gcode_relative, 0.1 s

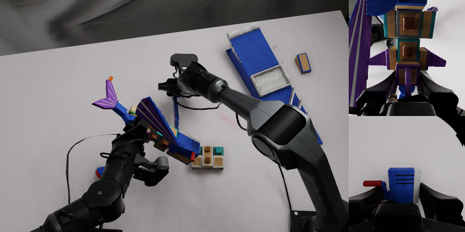R 454 18 57, 40 18 -90, -2 -98 -20, 59. L 259 130 242, 86 -18 -47, -27 62 -74, 31. Camera -4 -1 843, 42 6 -91, -8 -99 -10

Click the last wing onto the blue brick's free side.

T1 G91 G1 X3.0 Y-11.7 Z9.4 A0.1 B-0.1 C-1.3 S17.6
T2 G91 G1 X-1.4 Y-0.7 Z-3.0 A-1.0 B1.9 C1.7 S0.0
